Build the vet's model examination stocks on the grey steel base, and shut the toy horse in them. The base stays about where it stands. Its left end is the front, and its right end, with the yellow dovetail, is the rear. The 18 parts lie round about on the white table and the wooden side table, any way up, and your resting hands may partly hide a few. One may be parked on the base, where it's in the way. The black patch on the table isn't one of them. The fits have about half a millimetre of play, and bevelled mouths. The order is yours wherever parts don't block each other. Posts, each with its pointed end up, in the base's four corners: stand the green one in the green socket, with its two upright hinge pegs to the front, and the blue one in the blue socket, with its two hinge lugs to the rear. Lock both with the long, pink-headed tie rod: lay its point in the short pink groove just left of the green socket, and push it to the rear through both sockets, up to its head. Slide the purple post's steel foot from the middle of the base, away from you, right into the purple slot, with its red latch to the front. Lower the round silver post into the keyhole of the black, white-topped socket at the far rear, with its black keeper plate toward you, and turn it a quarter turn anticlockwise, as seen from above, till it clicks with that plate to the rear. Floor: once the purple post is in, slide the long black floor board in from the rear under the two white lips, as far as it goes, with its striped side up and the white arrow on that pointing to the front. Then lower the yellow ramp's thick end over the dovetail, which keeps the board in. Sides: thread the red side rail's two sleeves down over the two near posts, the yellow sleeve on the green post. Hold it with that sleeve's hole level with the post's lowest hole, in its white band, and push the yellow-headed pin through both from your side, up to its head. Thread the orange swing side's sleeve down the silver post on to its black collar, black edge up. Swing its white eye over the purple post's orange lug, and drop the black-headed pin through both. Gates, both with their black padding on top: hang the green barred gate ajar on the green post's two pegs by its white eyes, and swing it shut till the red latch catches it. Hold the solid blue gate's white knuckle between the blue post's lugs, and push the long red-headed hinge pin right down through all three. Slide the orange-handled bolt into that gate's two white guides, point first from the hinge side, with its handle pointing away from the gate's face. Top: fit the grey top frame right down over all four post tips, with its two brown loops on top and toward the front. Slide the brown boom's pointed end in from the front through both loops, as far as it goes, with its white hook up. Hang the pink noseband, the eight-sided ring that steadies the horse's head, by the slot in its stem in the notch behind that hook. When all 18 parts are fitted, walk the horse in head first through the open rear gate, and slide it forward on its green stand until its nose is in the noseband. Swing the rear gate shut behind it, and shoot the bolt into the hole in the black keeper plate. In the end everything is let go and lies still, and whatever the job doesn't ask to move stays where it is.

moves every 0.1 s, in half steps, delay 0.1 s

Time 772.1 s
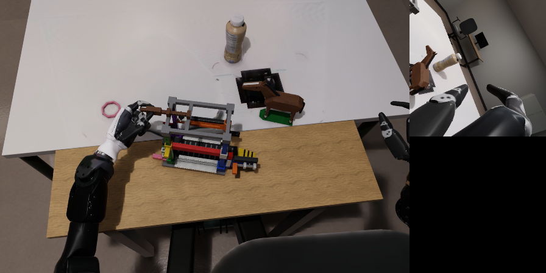C563 R592639333441503581533410527024e642659239 L466664345587453515493518598012e428688253

L516502495
L520500496
L500500500500500500492
L500500500
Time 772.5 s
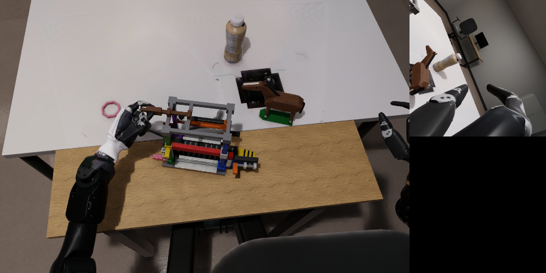C563 R592639333441503581533410527024e642659239 L466663345587454515492518598012e426687253

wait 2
L500500498
L500502498500504502491
L504502496
L506500498
L508500499
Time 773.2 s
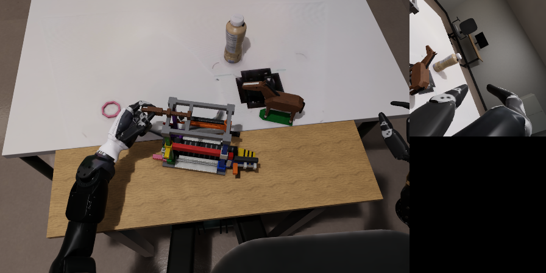C563 R592639333441503581533410527024e642659239 L467663345588454514494518598012e426687253

L510502497e490494499
L512502497e488494499
L508500497
L502500498
